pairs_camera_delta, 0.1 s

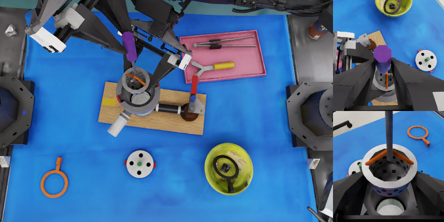R -58 -66 469, -48 86 19, -86 -50 9, 45. L -62 -100 327, 59 52 62, -50 83 -23, 16. Camera 668, 3 -21 -98

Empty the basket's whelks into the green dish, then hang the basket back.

R: grip=-39 | L: position x=+0 y=+0 z=+0 grip=-16
